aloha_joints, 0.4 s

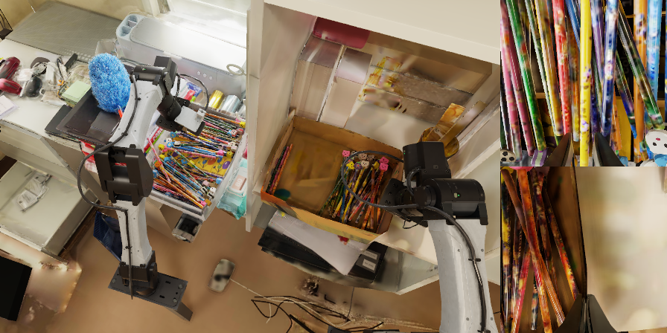R joints 17 85 105 -89 10 28, 291 -253 293, 39 -7 -92, -22 -98 -2, 3. L joints 9 120 122 -82 12 108, 437 347 173, 20 -18 -96, -96 15 -23, 15. Camera -97 -2 962, 50 13 -86, 28 -96 2
[0.164, 2.099, 2.129, -1.428, 0.211, 1.888, 0.15, 0.295, 1.486, 1.834, -1.545, 0.179, 0.481, 0.03]

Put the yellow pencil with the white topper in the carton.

[0.161, 2.105, 2.137, -1.449, 0.231, 1.891, 0.15, 0.296, 1.488, 1.832, -1.581, 0.221, 0.466, 0.00]
